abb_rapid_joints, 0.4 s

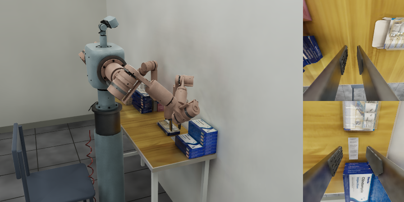R joints -42 80 44 -95 46 112 -33, 388 -153 79, 4 11 -99, 100 -1 4, 50. L joints -123 -95 146 -105 -29 124 -67, 389 185 84, 1 0 -100, -6 -100 0, 19. Camera -383 -1654 871, 35 87 -34, 93 -38 0
T_ROB_R: MoveAbsJ [-42.1,80.1,43.6,-94.9,46.5,112.1,-33.0], vmax, fine, tool0;
T_ROB_R: g_MoveTo 50.1;
T_ROB_L: MoveAbsJ [-122.9,-94.6,146.3,-105.1,-29.3,124.1,-66.8], vmax, fine, tool0;
T_ROB_L: g_MoveTo 19.3;

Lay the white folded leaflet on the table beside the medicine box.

Stop;
